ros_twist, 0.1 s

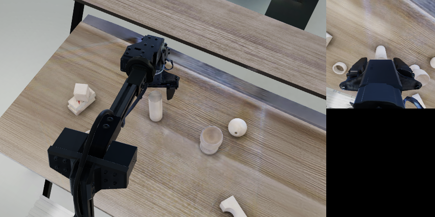R 365 77 105, 1 0 -100, 45 -89 1, 56. Camera -2 -134 810, 42 22 -88, 46 -89 0

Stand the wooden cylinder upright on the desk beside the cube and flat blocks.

twist: {linear: {x: 0.001, y: 0.002, z: -0.043}, angular: {x: 0.00, y: 0.00, z: 0.00}}
gripper: {position: 0.056}
